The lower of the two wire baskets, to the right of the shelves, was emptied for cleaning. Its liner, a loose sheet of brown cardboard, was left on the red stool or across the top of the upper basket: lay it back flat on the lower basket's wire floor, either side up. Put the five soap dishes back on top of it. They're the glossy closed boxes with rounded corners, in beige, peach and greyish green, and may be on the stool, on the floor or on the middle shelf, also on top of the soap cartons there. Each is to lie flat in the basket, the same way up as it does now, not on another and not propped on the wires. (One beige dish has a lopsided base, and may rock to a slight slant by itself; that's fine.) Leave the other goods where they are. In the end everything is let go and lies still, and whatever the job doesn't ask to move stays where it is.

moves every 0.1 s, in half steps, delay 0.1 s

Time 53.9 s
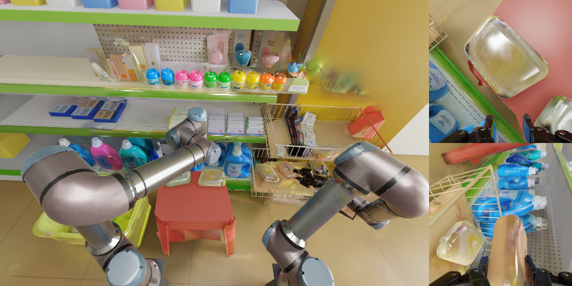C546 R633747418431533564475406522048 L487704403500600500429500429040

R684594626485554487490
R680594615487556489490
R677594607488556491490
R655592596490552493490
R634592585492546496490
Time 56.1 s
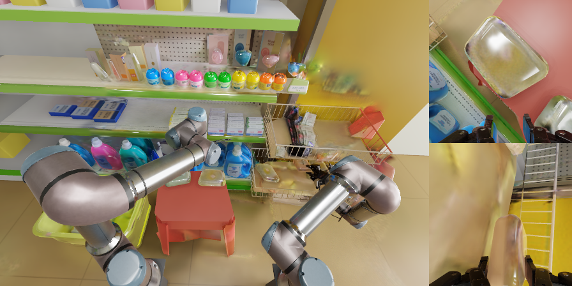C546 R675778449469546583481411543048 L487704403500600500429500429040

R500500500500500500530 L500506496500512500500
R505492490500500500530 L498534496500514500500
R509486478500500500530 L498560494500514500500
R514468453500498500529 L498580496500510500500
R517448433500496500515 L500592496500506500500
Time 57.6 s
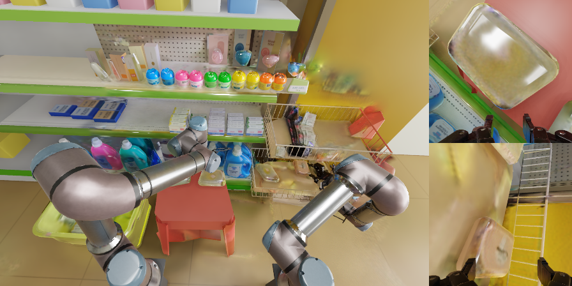C546 R675773444467546582480411542078 L488715402500600500425500434040

R504496502
R502496502
R502496502
R502498500
hold
hold
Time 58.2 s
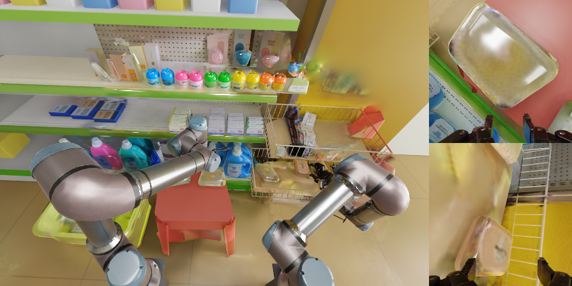C546 R676772444467546582480411542078 L487715402500600500425500434040

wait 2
R500488498 L498510500
R500476498 L496520500
R496446494 L506522492500504500500
R491422490 L517524485
R467404472504494504500 L533518474500508500500
R442392455508490506500 L548514466500510500500
R405388433514484509500 L558510461500510500500
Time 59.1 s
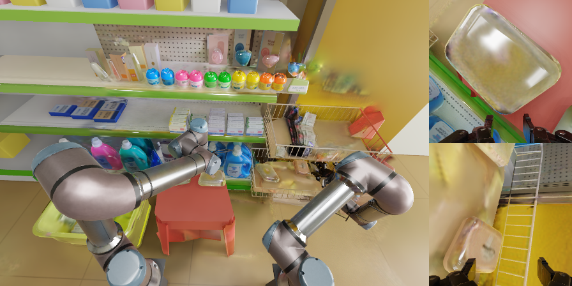C546 R674763443467546582480411542078 L489717401500600500424500435040

R376388416516480509500 L564506457500510500500
R347400402517476511500 L566502455500510500500
R325412393519472511500 L568502455500510500500
R309430390519470513500 L560500461500508500500
R299442388519468513500 L550500466500508500500
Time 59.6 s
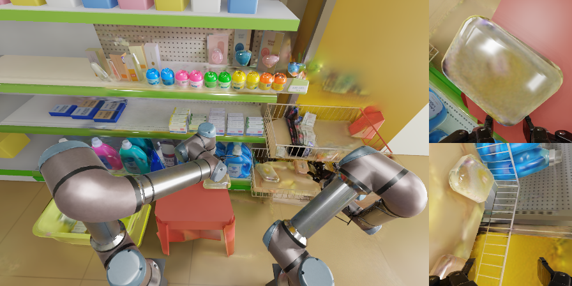C546 R656748431456538581480408533078 L498718395500600500421500439040

R293454387519468513500 L535500476
R289462387519468515500 L521502485
R287464387517466515500 L504494496
R287464387515466515500 L490486505
R285458389513462513500 L484456509
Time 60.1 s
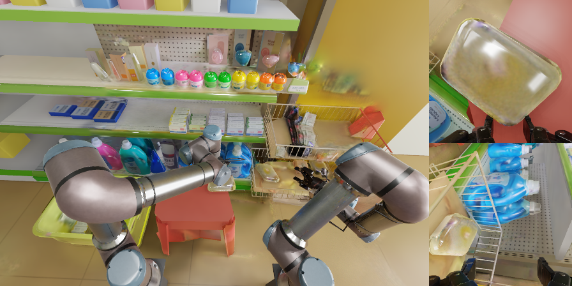C546 R622741412438526574483403519078 L503718392500600500419500441040

R285452389511460511500 L479428513
R287444391508458508500 L469412512500494500500
R287438391506456508500 L459404510500490500500
R289430393504452506500 L434424503500476500500
R291424393502450504500 L408446495500462500500
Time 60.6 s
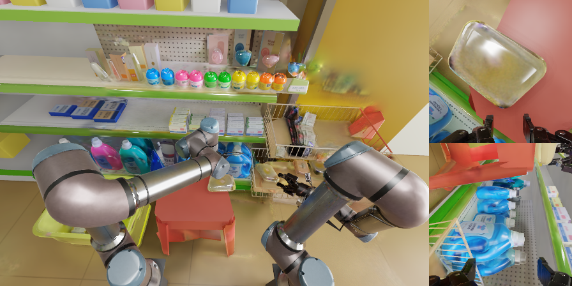C546 R594734398424520562484402512078 L499708393500600500420500440040

R299418398500448500500 L372470487500444500500
R307414400498446498500 L343486480500428500500
R324416409496450496500 L319498475498416500500
R340420418496452496500 L305502472498408500500
R363430429496460496500 L301504472498406500500
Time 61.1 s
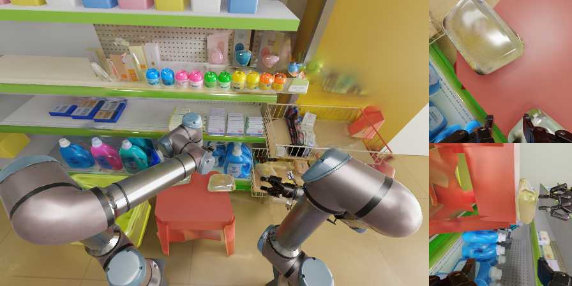C546 R565721384411520540482402507078 L480703392500600500441500419040

R385440440496464496500 L299506470500406500500
R412454455498474496500 L313506472500412500500
R434464467498480498500 L325506473500418500500
R457476478500486498500 L351504476500430500500
R475486487500492498500 L373504480500440500500
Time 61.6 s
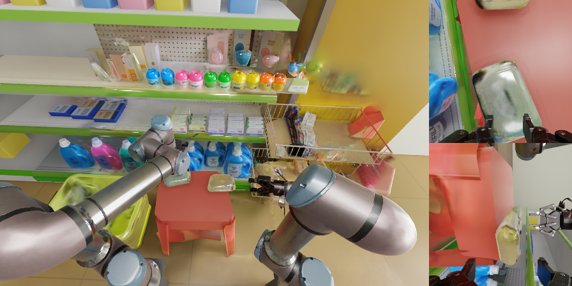C546 R548713375405522524478402505078 L451703388500600500484500401040

R486492493 L403504483500454500500
R492496496 L425502488500464500500
R496498498 L450502491500476500500
L470502494500486500500
L484502497498492500500
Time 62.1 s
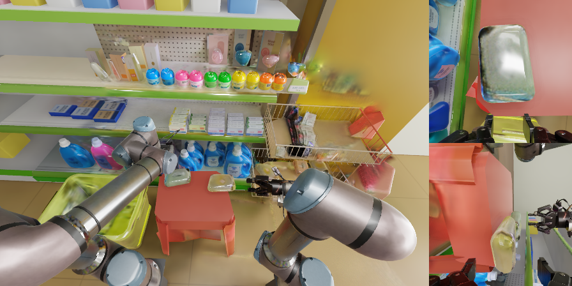C546 R546711374405523522478403505078 L437703386500600500508500400040

L492502498
L496502498
hold
hold
hold
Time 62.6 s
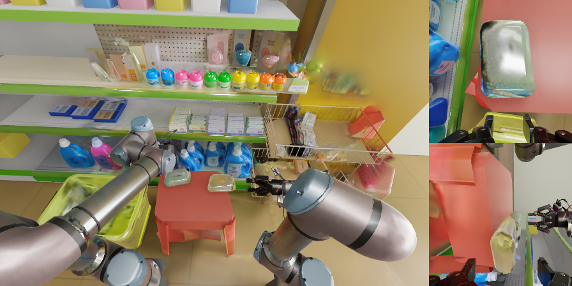C546 R546711374405523521477403505078 L436704386500600500510500401040

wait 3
R490506501
R478508505500502502500
R454516508500504502500
R435520513500506502500
R427520514
R423518514
R429514514
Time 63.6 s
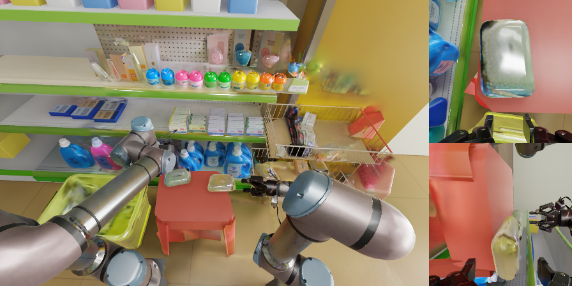C546 R538714376405522523478403505078 L436704386500600499511499401040

R435510513
R443508513
R449506511
R455506510
R459506510
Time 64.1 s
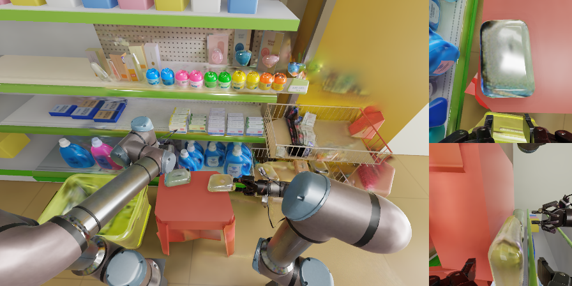C546 R530716377406522524478403505078 L436704386500600500510500401040

R468504508
R474502507
R482500503
R490500501
R494500502
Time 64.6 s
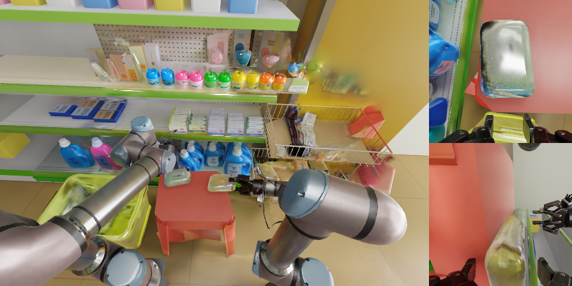C546 R525716379405522524478403505078 L436704386500600500510500401040

hold
hold
hold
hold
R500500500500500500460
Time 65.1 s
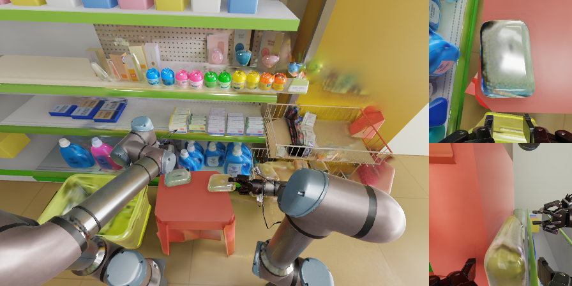C546 R525716379405522524478402505078 L436704386500600500510500401040

R500500500500500500460
R500500500500500500460
hold
R500500500500500500460
R500500500500500500460
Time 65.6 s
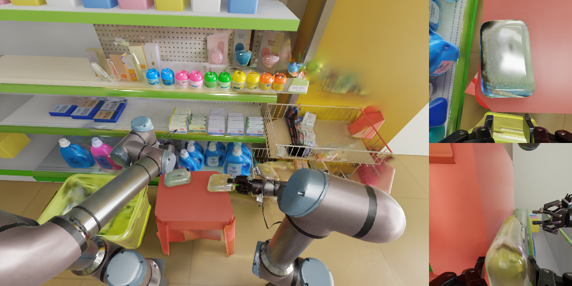C546 R525716379405522524479402505051 L436704386500600500510500401040

R500500498500500498460
R500500498500500498460
R500500498500500498460
hold
hold
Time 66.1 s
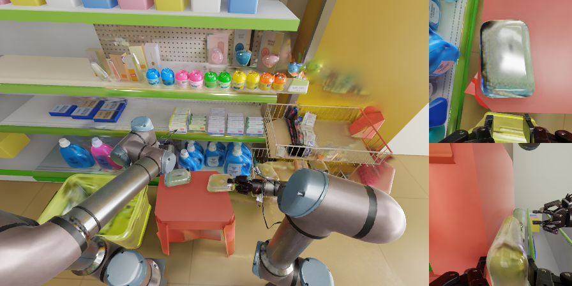C546 R525716379406522524478403505051 L436704386500600500510500401040

hold
hold
R500490500
R500478500
R506456498
R514438499
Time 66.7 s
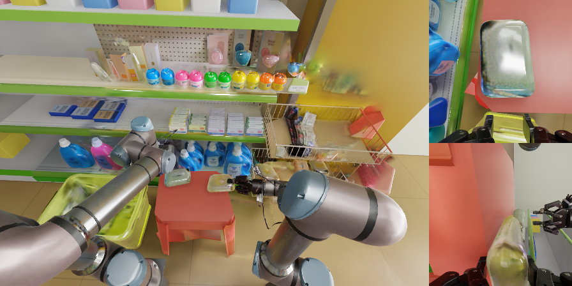C546 R524716378406523524478403505051 L436704386500600500510500401040

R524430497
R534428496
R536436494
R538444492
R532458494
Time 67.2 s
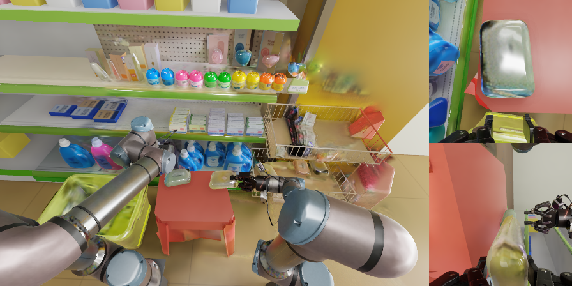C546 R528706378406523524477403505051 L436704386500600500510500401040

R528466495
R518478497
R512486501
R508492500
R504494502
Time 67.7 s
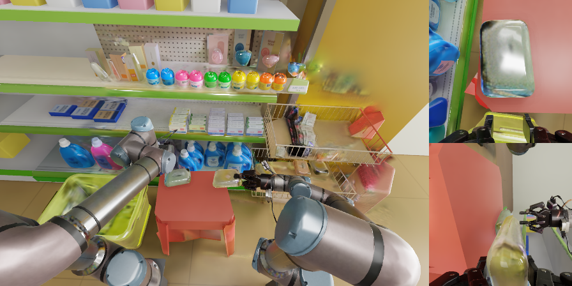C546 R531702376406523524478403505051 L436704386500600500510500401040

R504496502
R502496502
R502498502
hold
hold
